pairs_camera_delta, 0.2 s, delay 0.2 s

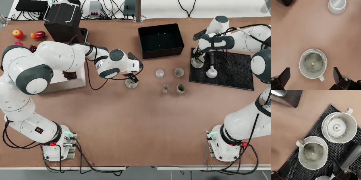R 472 -241 1278, 1 40 92, 87 -45 19, 89. L -30 -91 1215, 19 23 95, 67 68 -30, 89. Camera 1187, -1 -40 -92

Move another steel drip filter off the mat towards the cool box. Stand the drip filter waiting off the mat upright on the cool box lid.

R: position x=+1 y=+16 z=+45 rotation rx=-0.1 ry=+0.1 rz=+0.1 grip=+1 | L: position x=+4 y=+16 z=+49 rotation rx=-0.1 ry=+0.0 rz=-0.2
